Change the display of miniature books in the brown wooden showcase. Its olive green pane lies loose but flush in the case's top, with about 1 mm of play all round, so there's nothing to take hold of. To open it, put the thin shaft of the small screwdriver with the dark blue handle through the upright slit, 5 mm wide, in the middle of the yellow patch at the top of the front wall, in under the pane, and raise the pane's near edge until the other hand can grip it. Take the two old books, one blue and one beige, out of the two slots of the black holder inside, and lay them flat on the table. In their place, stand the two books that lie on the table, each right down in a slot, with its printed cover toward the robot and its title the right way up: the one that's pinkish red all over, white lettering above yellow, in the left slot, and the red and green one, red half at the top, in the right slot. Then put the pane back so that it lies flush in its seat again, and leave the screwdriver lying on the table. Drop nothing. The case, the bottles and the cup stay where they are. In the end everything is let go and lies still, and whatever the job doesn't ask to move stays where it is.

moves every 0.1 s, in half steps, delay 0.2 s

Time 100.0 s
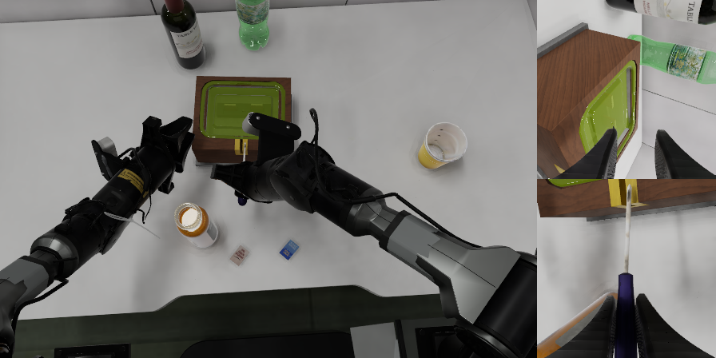C575 R488685298463591518591539487012 L466679322544544578502412548023

R599484521523500475490
R622506542534498466490
R633524563540496460490
R614560580540486462490
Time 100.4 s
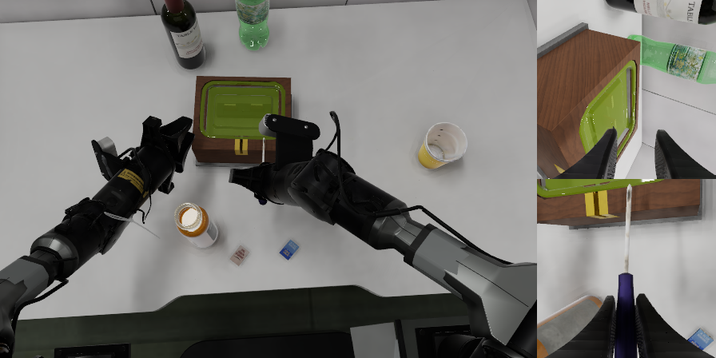C575 R499682299471592526595532493012 L466679322544544578502412548023

R590588589538476468490
R570608574525468477490
R561622555515464483490
R553606529503470486490
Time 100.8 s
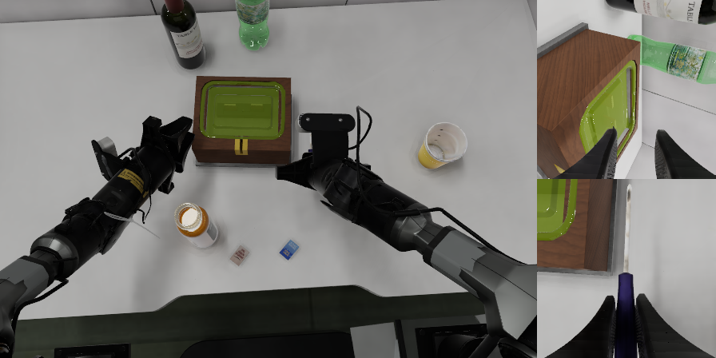C575 R517690308487590542599512503012 L466679322544544578502412548023

R548586510499474488490
R526558507496484492490
R507542510496490496490
R500532506496494498490
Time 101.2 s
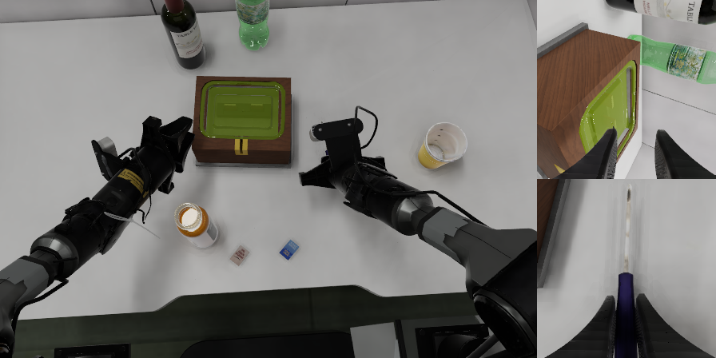C575 R528709314489589544598502521012 L466679322544544578502412548023

R500524502496496498490
R498514504
R498508506
R498506508
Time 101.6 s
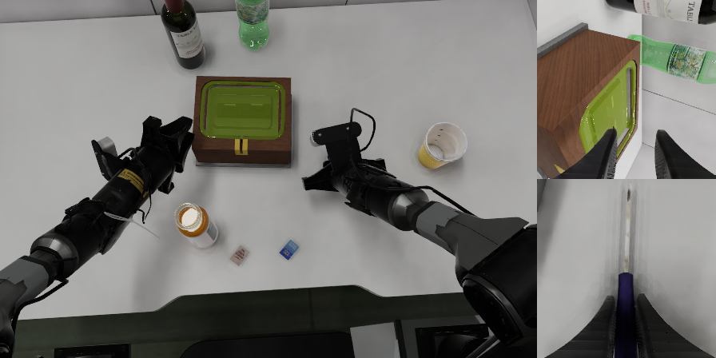C575 R530714313491591541597500523012 L466679322544544578502412548023

R498506508
R496506508
R496504508
R496502508
R498498506
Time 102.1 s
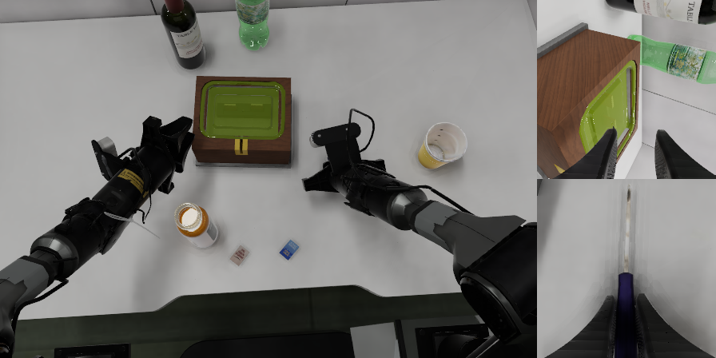C575 R530715313491591540597499524012 L466679322544544578502412548023

R498500504
hold
hold
hold
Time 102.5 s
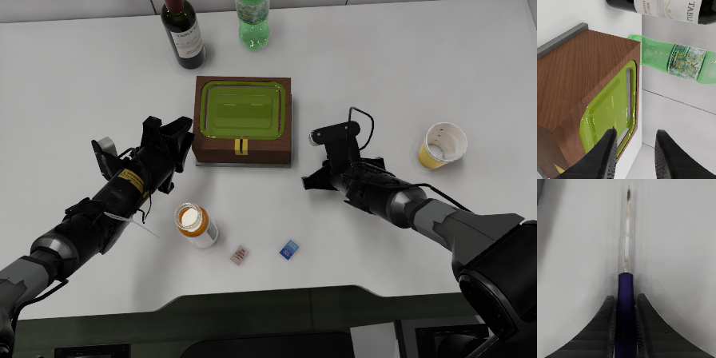C575 R529715314490591541597500525012 L466679322544544578502412548023

hold
R500500500500502500523
R500500500500502500523
R500500500500502500515
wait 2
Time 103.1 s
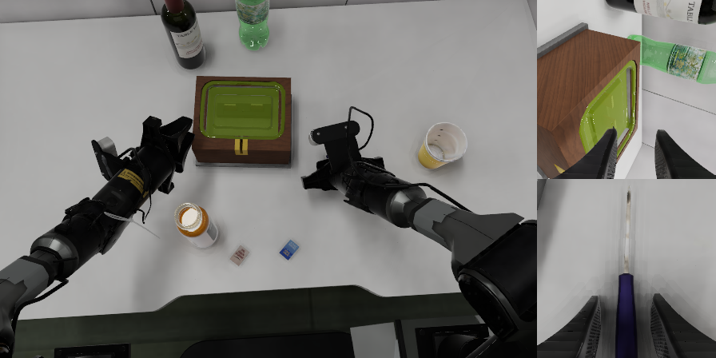C575 R529715314490591541597500524033 L466679322544544578502412548023

hold
hold
R502488496502498500500
R504476494504498502500
